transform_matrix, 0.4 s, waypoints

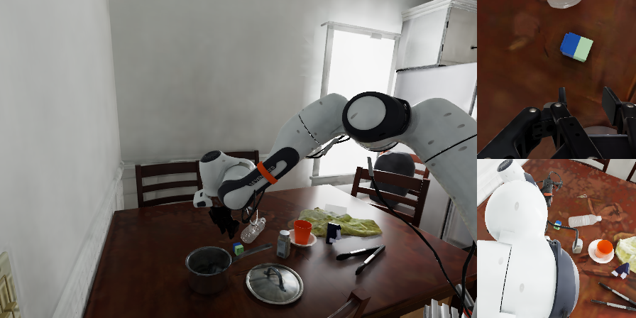R 714 -72 118, 5 -36 -93, -99 7 -8, 42. Camera 182 574 601, 59 -78 -22, -79 -61 3
matrix: -0.099 -0.994 0.052 0.714 -0.932 0.074 -0.355 -0.072 0.349 -0.084 -0.933 0.118; gripper: 0.042

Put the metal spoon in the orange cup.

matrix: 0.389 -0.921 0.034 0.692 -0.899 -0.387 -0.206 0.016 0.203 0.049 -0.978 0.134; gripper: 0.027
